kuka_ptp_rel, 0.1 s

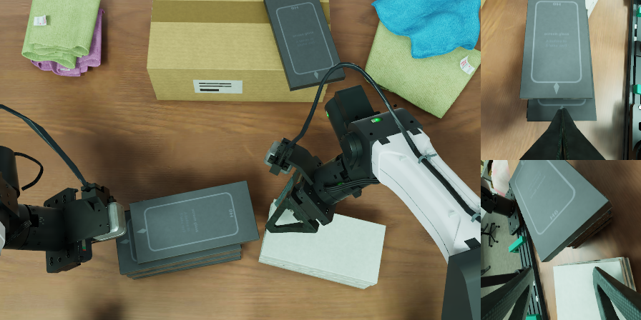R joints 18 97 64 -61 -49 -41, 227 -46 140, -26 70 -66, 74 -29 -61, 56. L joints 17 72 52 -78 38 99, 187 202 167, 10 -62 -78, -98 -19 3, 0. Camera 32 11 904, 35 0 -94, 0 -100 0

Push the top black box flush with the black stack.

R: PTP_REL {A1 1.29, A2 -0.27, A3 0.73, A4 0.70, A5 2.98, A6 -4.12}
R: GRIP(57.1)
L: PTP_REL {A1 0.00, A2 0.00, A3 -0.09, A4 -0.01, A5 -0.02, A6 0.01}
